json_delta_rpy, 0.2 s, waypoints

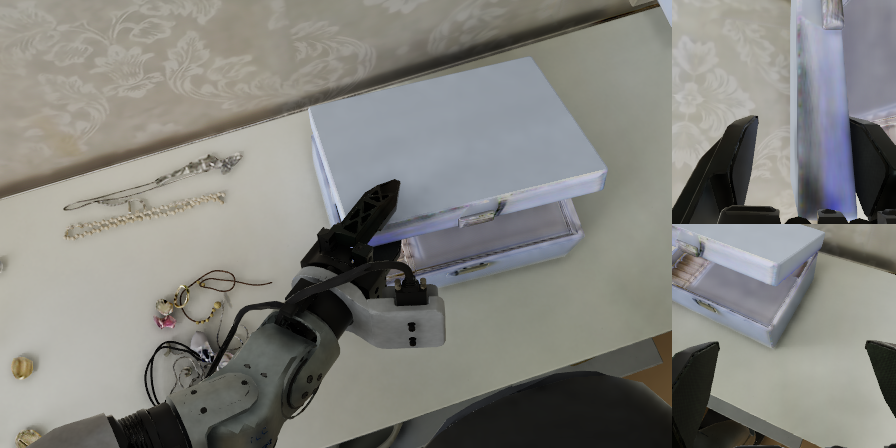R 173 -271 203, 74 36 -57, 40 -91 -5, 82. L 294 -31 151, 59 -75 -30, -41 4 -91, 47. Camera 108 81 769, 30 -10 -95, -32 -95 0

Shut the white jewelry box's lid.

{"right": {"position": {"x": -0.1, "y": -0.1, "z": 0.0}}, "left": {"position": {"x": -11.0, "y": 0.0, "z": -33.1}, "rotation": {"roll": -0.1, "pitch": 6.1, "yaw": -0.6}, "grip": 0.58}}
